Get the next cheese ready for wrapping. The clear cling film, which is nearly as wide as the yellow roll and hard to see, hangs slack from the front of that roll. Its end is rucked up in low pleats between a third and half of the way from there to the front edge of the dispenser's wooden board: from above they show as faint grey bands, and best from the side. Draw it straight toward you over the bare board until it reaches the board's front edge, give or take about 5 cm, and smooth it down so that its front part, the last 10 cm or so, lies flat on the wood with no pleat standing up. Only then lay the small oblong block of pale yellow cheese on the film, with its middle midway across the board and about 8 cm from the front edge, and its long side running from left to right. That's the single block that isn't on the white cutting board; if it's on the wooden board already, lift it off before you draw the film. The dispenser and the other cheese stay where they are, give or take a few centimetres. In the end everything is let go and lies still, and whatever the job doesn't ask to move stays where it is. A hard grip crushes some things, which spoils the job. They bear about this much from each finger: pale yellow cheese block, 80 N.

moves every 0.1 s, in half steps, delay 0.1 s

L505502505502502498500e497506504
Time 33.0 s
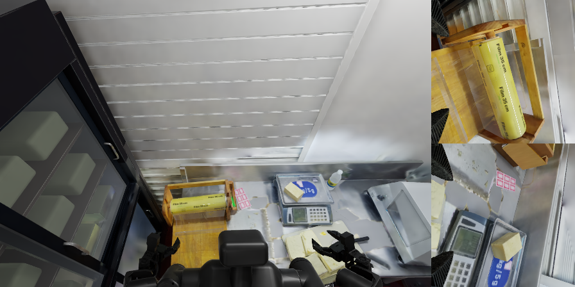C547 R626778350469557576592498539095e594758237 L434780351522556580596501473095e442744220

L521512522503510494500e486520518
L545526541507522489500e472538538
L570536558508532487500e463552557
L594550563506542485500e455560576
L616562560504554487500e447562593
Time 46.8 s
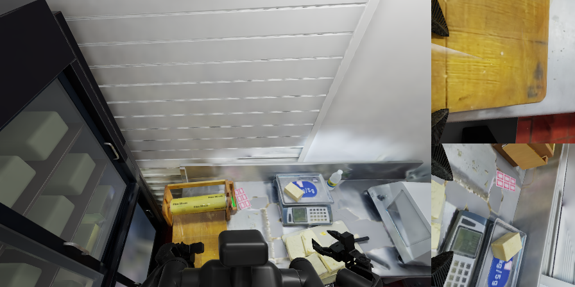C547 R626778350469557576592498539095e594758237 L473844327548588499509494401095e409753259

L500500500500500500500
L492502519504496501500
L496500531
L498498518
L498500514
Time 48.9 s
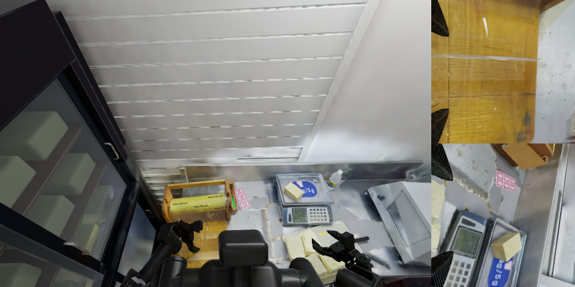C547 R626778350469557576592498539095e594758237 L471836354548588498509493401095e411759277

L508514463
L507510459
L505514461
L506518465
L505520471
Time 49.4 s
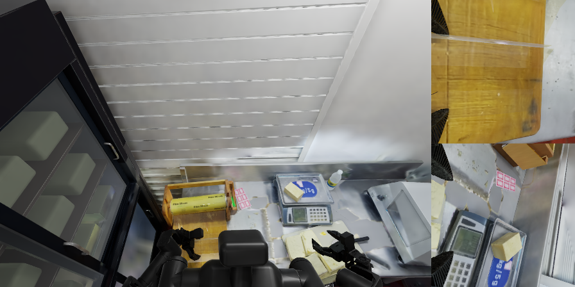C547 R626778350469557576592498539095e594758237 L472841345548588498509493401095e411758271

L505518477
L506508463
L507500445
L507498429
L507498425
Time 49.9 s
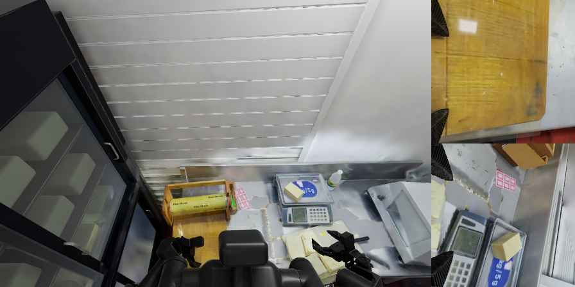C547 R626778350469557576592498539095e594758237 L473844335548588499509493401095e410755263

L509498424
L508498433
L507496455
L506498463
L504498467
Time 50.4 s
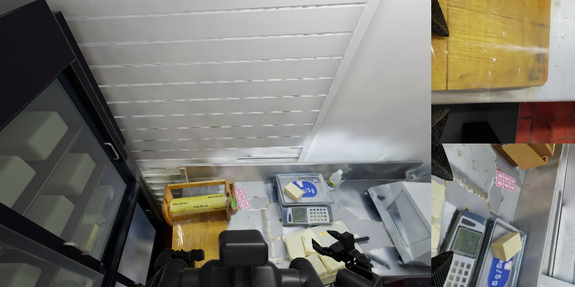C547 R626778350469557576592498539095e594758237 L474844320548588498509493401095e407749253

L504498467
L503498477
L504480481
L504462479
L503468492
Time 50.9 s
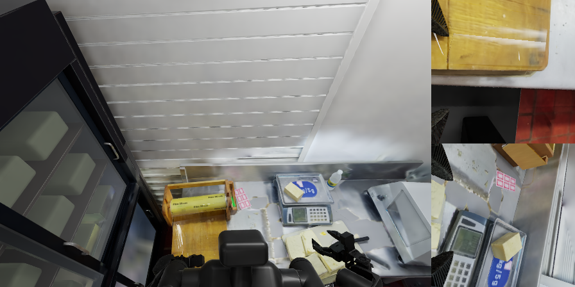C547 R626778350469557576592498539095e594758237 L475842313548588498509493401095e407745249

L502486500
L503494506
L505494507
L505494507
L502496504
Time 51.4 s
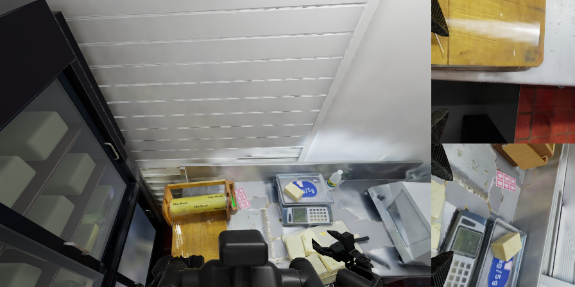C547 R626778350469557576592498539095e594758237 L475840312548588498509493401095e406743247

L502498502
L500498502
hold
R499502508 L491494507
R500504518498498500500 L481492510
R501506524e533490504 L473490513502498502500
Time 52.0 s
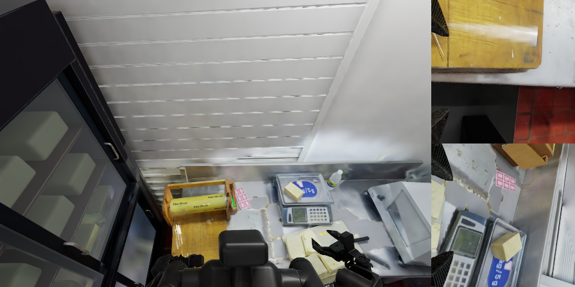C547 R625778351469557576592498539095e595758237 L474838313548588498509493401095e405743247

R501504524500496498500e534486502 L473490511500496502500
R498508518496496499500 L475490511500496502500
R498506514 L481494508
R498504518500498498500 L481496508
R501506524498498498500 L477494511502498500500
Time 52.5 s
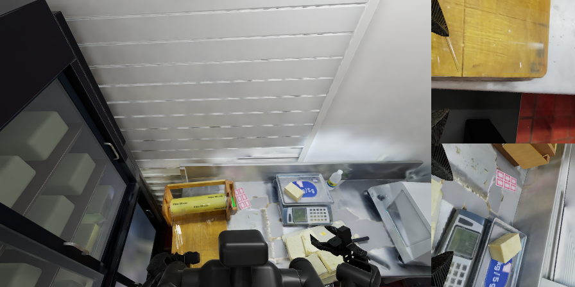C547 R625780356468559574591498541095e601757239 L469836316547588500511494401095e404741247

R499506528498496498500e536490514 L469496514
R500506530e536488514 L471496510500496502500
R499508526498496498500 L471496512500496502500
R497508527496496499500 L471494512500496502500
R497506529498496498500 L469496512500496502500
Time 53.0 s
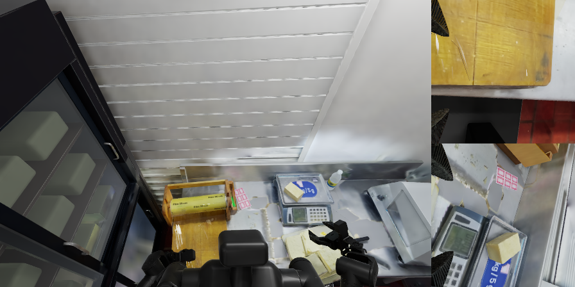C547 R625782363467561572590498543095e608756244 L462834320547588503514496401095e403739247

R499504524 L477496509
R501504524498496500500 L477498509500496502500
R501506528 L475496511
R500506530498496498500 L471496512502496502500
R498506531 L469494514
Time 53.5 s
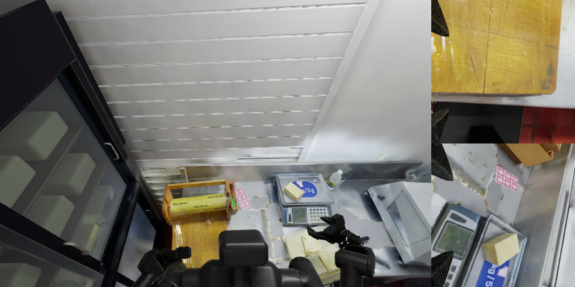C547 R625783369465562570589498546095e613756250 L456832323546589505516497401095e402737246

R500506530498496498500 L471496512
R500506530 L471496514500496502500
R502506530498498498500 L471494514
R501504524 L477496509502496500500
R501504526498496498500 L479496507
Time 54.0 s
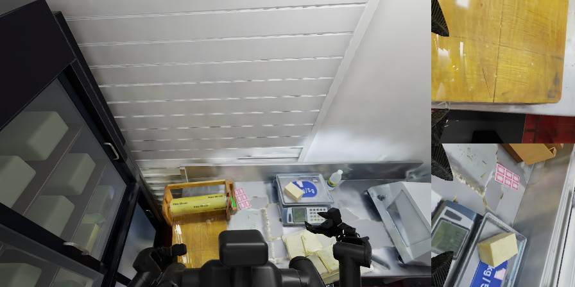C547 R625785375464564568588498548095e618755256 L451831326546589507518498402095e401736246

R501506528 L479494507500496502500
R502504530498496496500 L477492509
R500506530 L481490508
R500506530498496498500 L479490509500498500500
R500506530 L477492509502496502500
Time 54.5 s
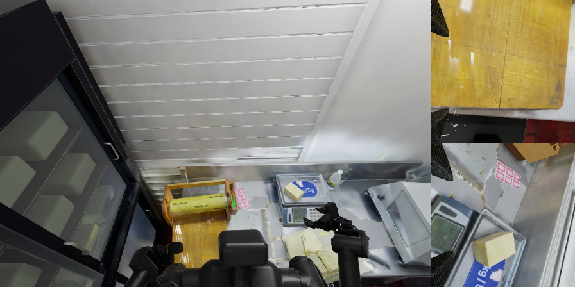C547 R625787382463566566586498551095e622754262 L446829329545589509520499402095e401736246

R500504532498496498500 L477492509
R499502526 L485494506
R501502526 L487492506
R501506528498498498500 L488490503
R500506530 L490486503500498500500
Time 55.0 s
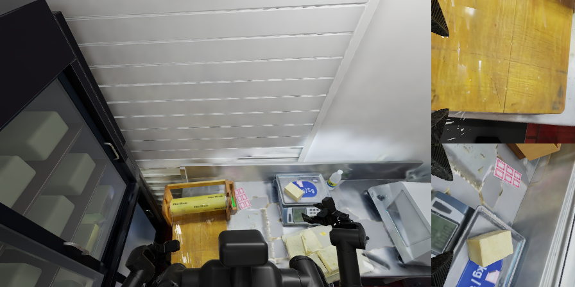C547 R624789389461567563585499553095e625753270 L442826331544589510522501402095e401735245

R502502530498496498500 L492486503
R502504530 L492486503
R500504532500496498500 L490486503500498502500
R498504532500496498500 L490486503
R501502526 L494488501
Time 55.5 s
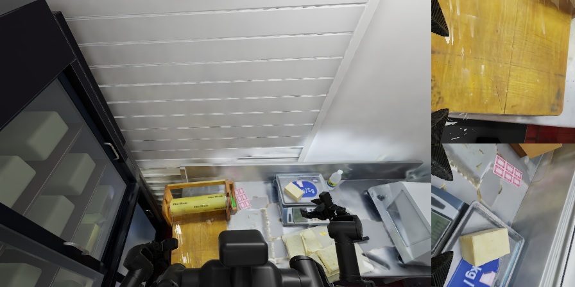C547 R624791396460569561583499556095e627752278 L440822332544589511523501403095e401734244

R503502526498498498500 L496494500
R501504528498496496500
R502502532
R500504530498496498500
R500504530
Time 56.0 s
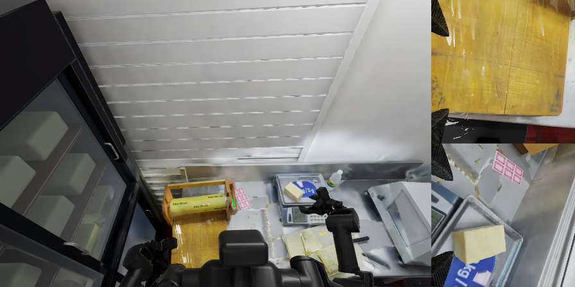C547 R624792402460570559582499558095e629750284 L440821332544589511523501403095e401734244

R502502532500496498500
R502502532
R501502526498498498500
R499502526
R501502528498496498500
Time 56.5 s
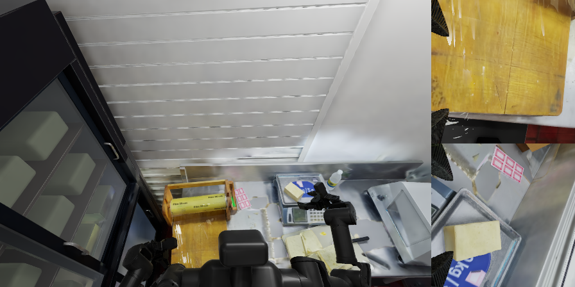C547 R624794409459572556580499559095e629748292 L440821332544589511523501403095e401734244

R502504530
R502500530500498498500
R499500526500498498500
R499502524498496498500
R501502522
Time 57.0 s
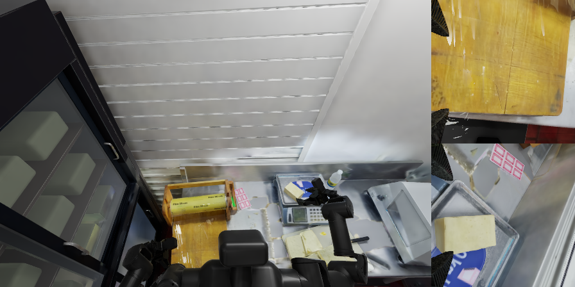C547 R624796415458573554579500562095e629746299 L440821332544589511523501403095e401734244

R500500520
R500500518
R498502514500498500500
R498502514
R498500514500498498500
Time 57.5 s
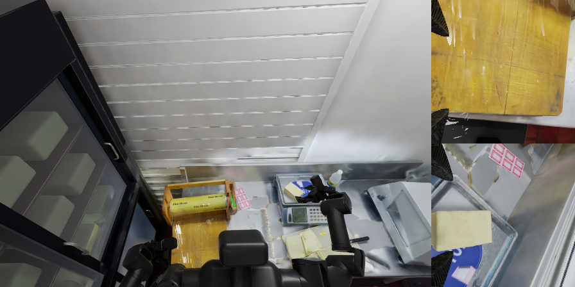C547 R624796419458574553578500563095e628745304 L440821332544589511523501403095e401734244

R497500512
R497500510
R499502510498498500500
R499502510
R499498512
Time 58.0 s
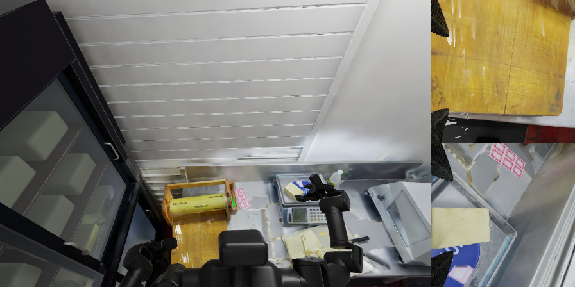C547 R624797422458575551577500564095e627744308 L440821332544589511523501403095e401734244

R497500508
R497502508
R499502508
R499502510
R499500510500498500500
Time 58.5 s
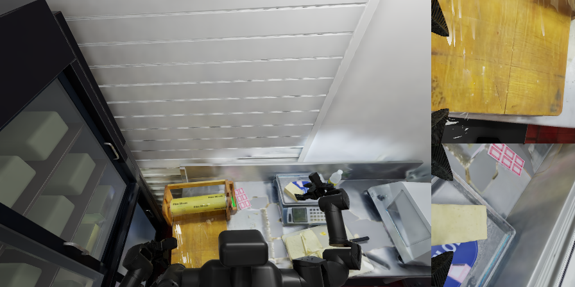C547 R624797424458575551577500564095e626744310 L440821332544589511523501403095e401734244

R497500510
R499500508
R499500504
hold
hold
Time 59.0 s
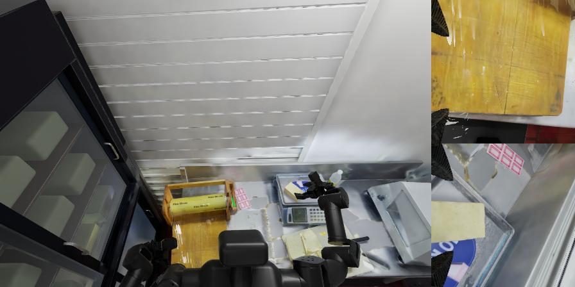C547 R624798425457575551577500564095e625743312 L440821332544589511523501403095e401734244

hold
R499512504500498498500
R499524506
R497528506
R499528506
R499528506
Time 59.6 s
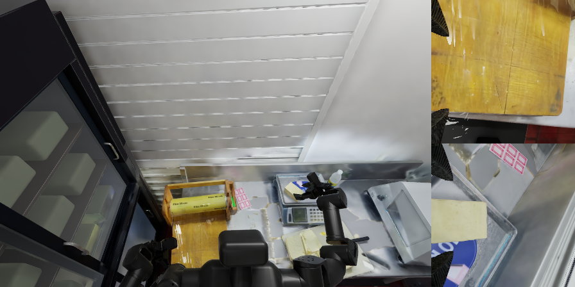C547 R624802426457575550576499565095e624744314 L440821332544589511523501403095e401734244

R499528506498498502500
R499528506
R501524508
R499524508
R499522506
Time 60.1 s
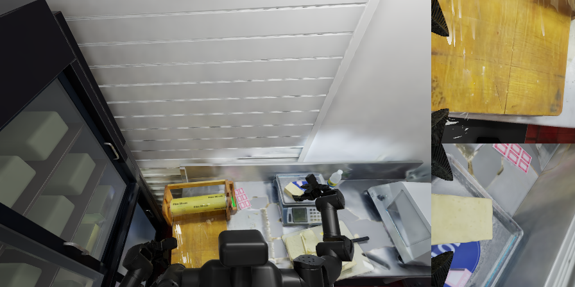C547 R624809428456575549575500566095e621744317 L440821332544589511523501403095e401734244

R499522506
R501518506
R499508504500500500460
R500500502502500500460
R500500502502500498463
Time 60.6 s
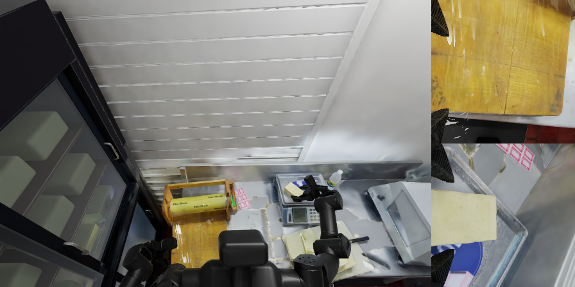C547 R624813429456575550575500566075e619744320 L440821332544589511523501403095e401734244

R500502500500500500478
R500502498498500500488
R500502498498500500489
R500502498500500500489
R500490498
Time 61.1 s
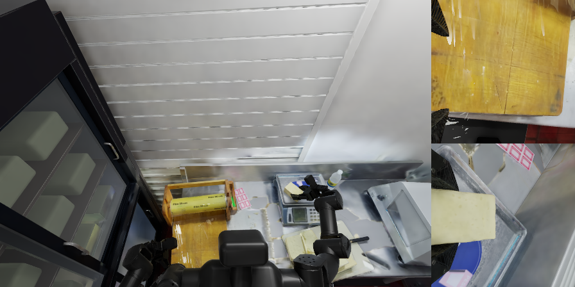C547 R624813429456575550575500566065e619744320 L440821332544589511523501403095e401734244

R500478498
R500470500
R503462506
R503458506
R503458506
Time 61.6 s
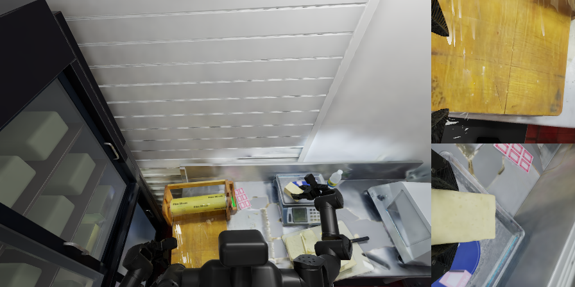C547 R623809428457576549575500566066e620744318 L440821332544589511523501403095e401734244

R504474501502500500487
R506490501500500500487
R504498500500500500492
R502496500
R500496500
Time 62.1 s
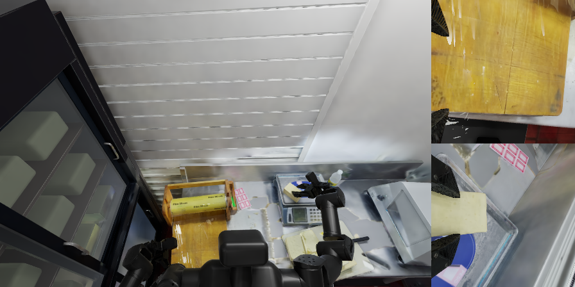C547 R624805429457575549575500566054e621743318 L440821332544589511523501403095e401734244

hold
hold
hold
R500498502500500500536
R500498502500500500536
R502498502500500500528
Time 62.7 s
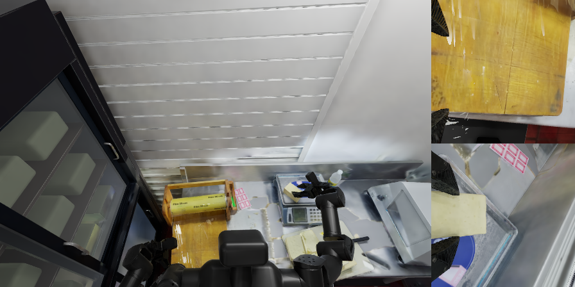C547 R624804429456575549575500566079e621743318 L440821332544589511523501403095e401734244

R502500500500500500512
hold
hold
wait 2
R500508500
R498514498
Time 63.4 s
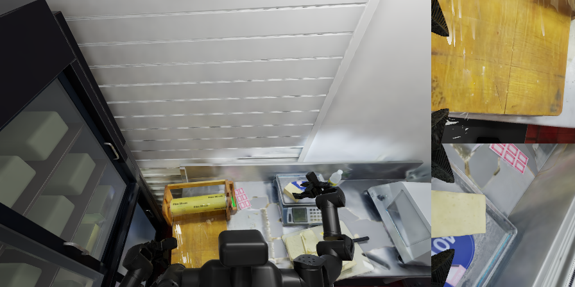C547 R624804429456575549575500566091e621743318 L440821332544589511523501403095e401734244

R496516499
R494518499
R496518499
R496516497
R498512498
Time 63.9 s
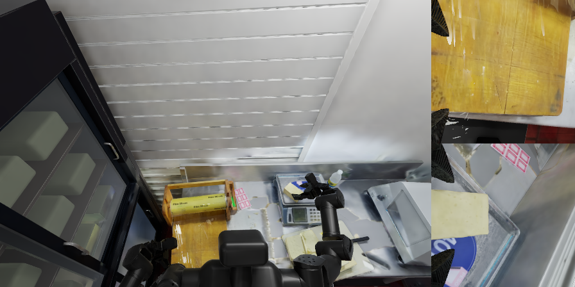C547 R623807429456575550575500566091e621743318 L440821332544589511523501403095e401734244

R498512498
R498512498
R496510499
R496510499
R496512499
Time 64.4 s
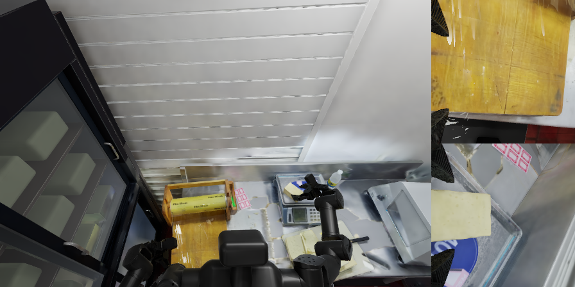C547 R623809428456575550575500566091e620744318 L440821332544589511523501403095e401734244

R498512498
R496512499
R496512499
R496512499
R498512498
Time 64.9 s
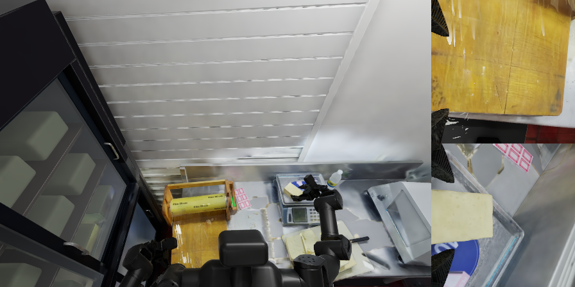C547 R623811428456575550575500566091e619744318 L440821332544589511523501403095e401734244

R498512498500498500500
R498506498500498500460
R498502500498500500460
R498500500500500500464
R498500500500500500480
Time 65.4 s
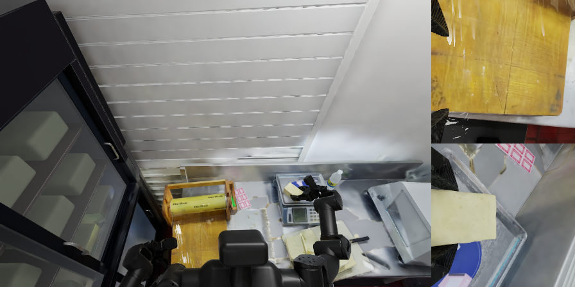C547 R623813428456575549574500567065e619745319 L440821332544589511523501403095e401734244

R496502499500500500485
R496502500500500500485
R496502500500500500485
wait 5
R498490496
R497478494
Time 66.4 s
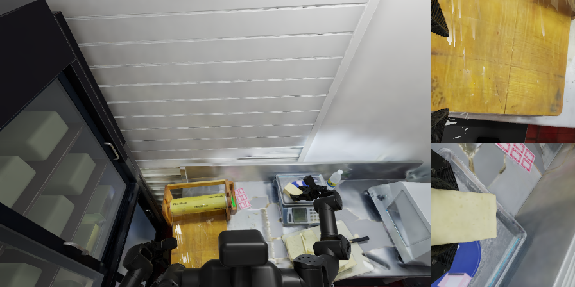C547 R622813428457575549575500566065e619745318 L440821332544589511523501403095e401734244

R499468494
R504468500
R510464501
R508462499
R508458499
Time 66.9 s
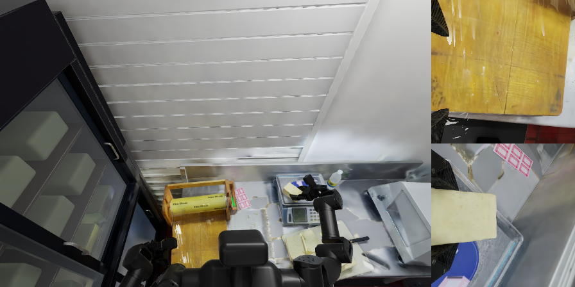C547 R621808426456576548574501567064e621745315 L440821332544589511523501403095e401734244

R508464501
R508476503
R509484505
R509488505
R509488505
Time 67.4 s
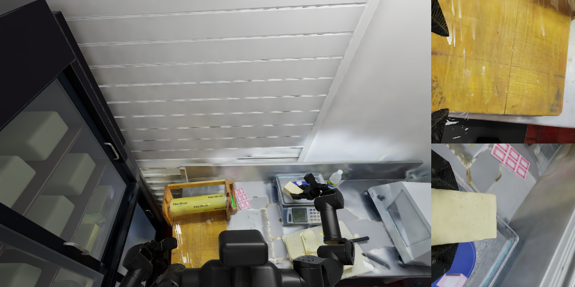C547 R621805425456576548574501567064e622745314 L440821332544589511523501403095e401734244

R509486505
R509486505
R507488505
R502492504
R500496502
hold
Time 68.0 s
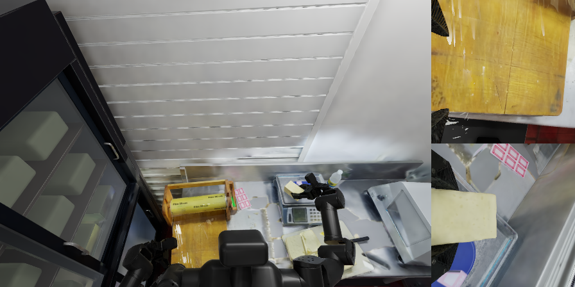C547 R622803426456575549575500567064e622745314 L440821332544589511523501403095e401734244

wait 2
R496500499500498500490e500500502
R483504496500496498490e500502498
R464508488498492496490e499508492
R441516479495488493490e496514486
R422522471497484490490e496518480
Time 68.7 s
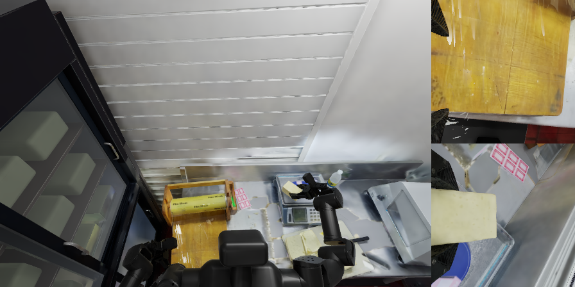C547 R617803425456576547572499569064e622746313 L440821332544589511523501403095e401734244

R403526462497480492490e497522474
R389530447495476493490e494524470
R375528435495474493490e494524466
R361526420497474494490e495526460
R354522407498472496490e495526456
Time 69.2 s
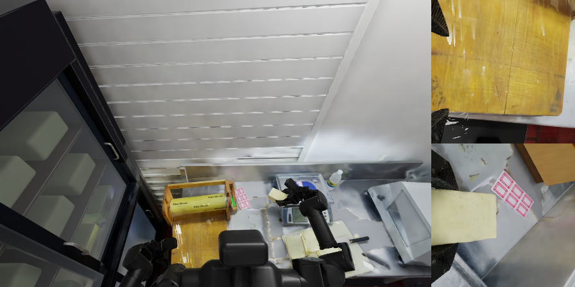C547 R590807414453580537557495582064e622751306 L440821332544589511523501403095e401734244

R352518391496472497490e495524456
R352510381498472500490e494522454
R353500373499472504490e494520452
R365494366497474504490e492518455
R377484368497476506490e493516457
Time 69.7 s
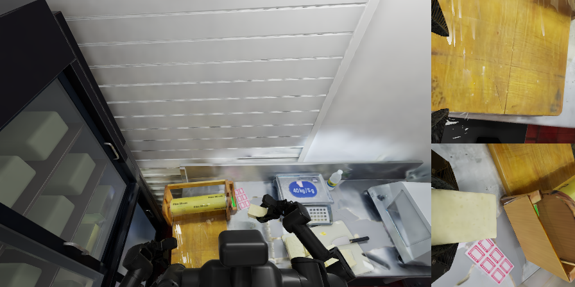C547 R554808386446581524536496593064e621756295 L440821332544589511523501403095e401734244

R390476373497478508490e495514458
R407472382499482510490e495510460
R421470397499486510490e496508464
R441474411497488508490e497506472
R457480433499490506490e495506478
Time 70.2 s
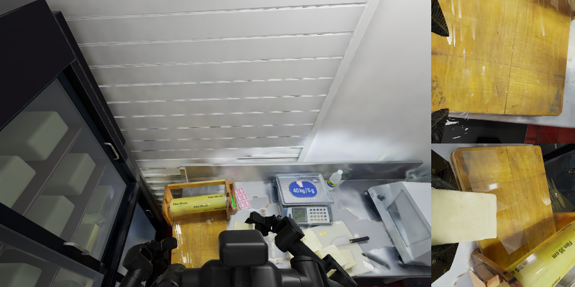C547 R530801358437577514520499598064e620758286 L440821332544589511523501403095e401734244

R475490461e496504486
R490498483e497502494
R495500495
hold
hold
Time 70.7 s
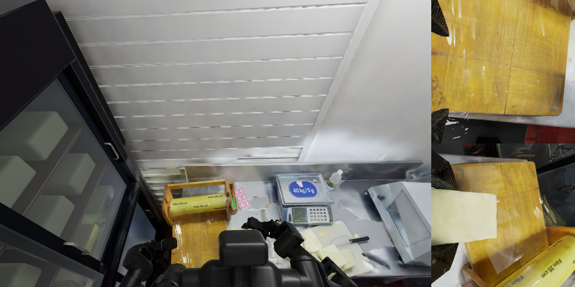C547 R526798351435575512517499599064e618760285 L440821332544589511523501403095e401734244

hold
R488510499498500502490e490508501
R458532501495500505490e469522510
R413560497493498507490e442538523
R369578486491492507490e418548536
R337586468493484505490e399548547
R317580452498476502490e388542552
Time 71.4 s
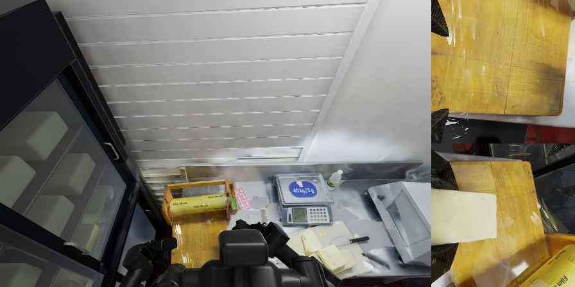C547 R503815349433574505513506599064e605766290 L440821332544589511523501403095e401734244

R317570436502472500490e387530550
R339556433508472497490e399518547
R378540442510474497490e420508536
R425520463508482499490e451502524
R468506488504494500490e479500511
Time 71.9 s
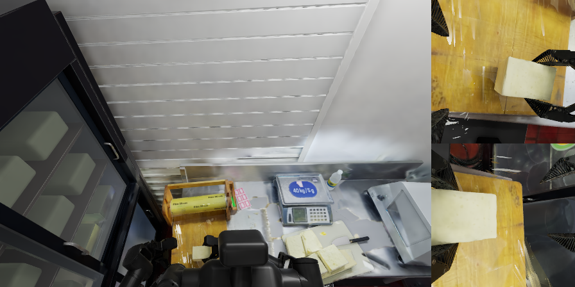C547 R470828335434575495494501600064e584772299 L440821332544589511523501403095e401734244

R492500499
hold
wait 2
R498504500
R500508502
R500508500
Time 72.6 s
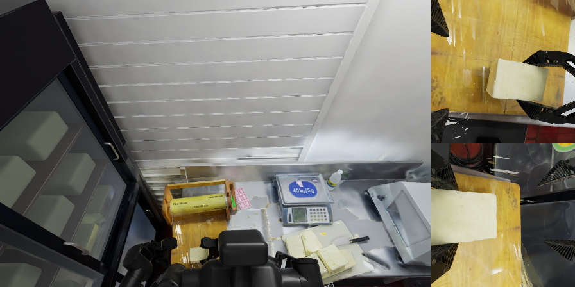C547 R468829334434575495492500600064e582772300 L440821332544589511523501403095e401734244

R500508498
R500508498
R502508498e507496511
R502508498e508496513
R504508501
